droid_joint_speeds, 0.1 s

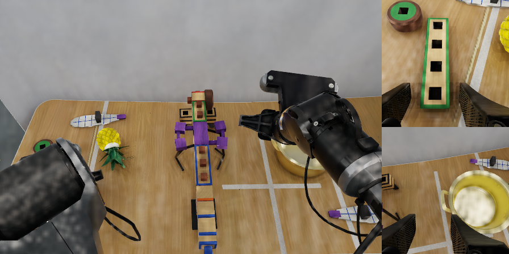R joints 13 69 -51 -20 45 35, 303 -130 194, 59 -8 -80, -17 -99 -2, 40. L joints 40 93 -25 45 -22 -30, 273 336 23, 60 24 -76, 37 -93 0, 56. Camera -51 43 661, 60 0 -80, 0 -100 0

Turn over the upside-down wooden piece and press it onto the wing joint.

[0.00, 0.00, 0.00, 0.00, 0.00, 0.00, 0.60, 0.01, -0.02, 0.00, 0.04, 0.01, -0.04, 0.45]
